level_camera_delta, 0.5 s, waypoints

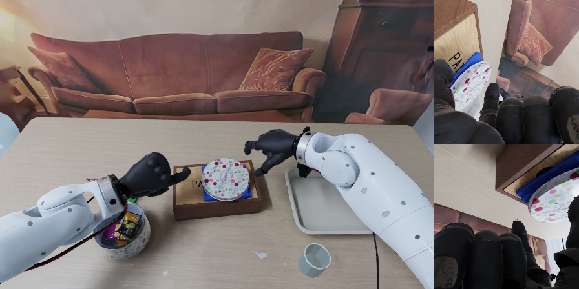R 111 552 450, -62 77 -17, 28 0 -96, 61, tips -11 -112 197, -6 -187 201, -6 -136 119, 4 -134 105, 26 -135 103. L -125 532 397, 30 84 44, 78 -48 39, 58, tips -1 118 198, 8 191 197, -1 143 106, 14 142 90, 39 133 86. Camera 686, -1 73 69, 100 1 0

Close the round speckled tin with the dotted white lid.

R500500500500500500499t500500500 L529502516465435449502t501500500i500499500
